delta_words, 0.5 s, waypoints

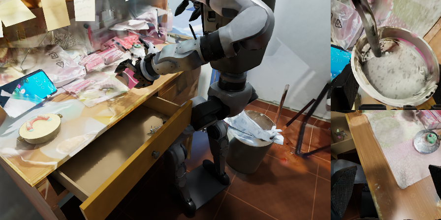R 69 196 807, -67 59 -46, -56 1 83, 82. L -112 303 542, -74 53 41, 63 76 15, 68. Camera 467, 0 62 79, 100 0 0

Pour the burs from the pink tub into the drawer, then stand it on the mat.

R left 1 tipaway 0 open 1 L left 14 up 3 away 28 tipaway 12 ccw 3 tipright 10 close 41
